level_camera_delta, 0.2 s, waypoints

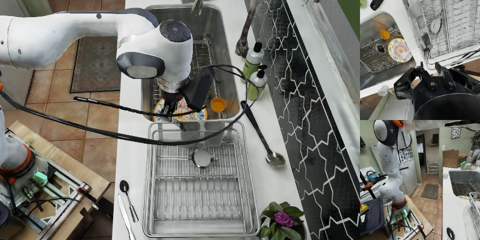R -25 762 476, -5 100 2, -35 0 -94, 44. Camera 965, 0 86 51, 100 0 0

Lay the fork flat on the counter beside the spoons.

R512516497500500500499
